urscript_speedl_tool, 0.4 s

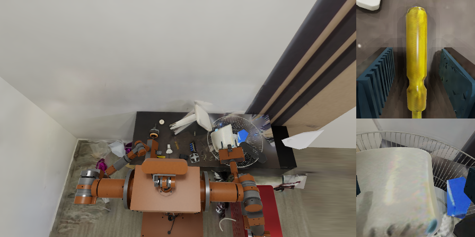R 367 1294 481, 5 37 93, 96 -28 6, 88. L -142 1424 420, 39 92 -1, -6 1 -100, 36. Camera 1444, 0 89 46, 100 0 0

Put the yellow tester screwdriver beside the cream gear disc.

speedl(in_tool([0.000, 0.000, 0.000, 0.00, 0.00, 0.00]), a=5) # right
rq_move(0) # right
speedl(in_tool([-0.003, 0.002, 0.008, 0.00, 0.00, 0.00]), a=5) # left
rq_move(255) # left
